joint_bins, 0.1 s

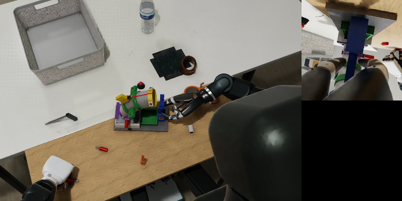R joints -54 -37 64 30 -138 25 -63, 462 -50 80, 42 82 -39, -91 39 -18, 20, tips -21 55 216, -14 92 210, -21 60 145, -42 70 137, -64 81 133. L joints -39 72 -68 -6 36 -4 -12, 366 341 4, -15 -13 -98, 87 -49 -7, 12, tips 25 101 183, 18 136 181, 26 99 132, 45 106 120, 66 117 112. Camera -4 184 1107, 44 -18 -88, -38 -93 0

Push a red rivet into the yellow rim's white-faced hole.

128 128 128 128 128 128 128 70 128 128 128 128 128 128 128 128 128 128 128 128 128 128 128 127 129 128 127 127 128 127 0 128 128 128 128 128 128 128 128 128 128 128 128 128 128 128
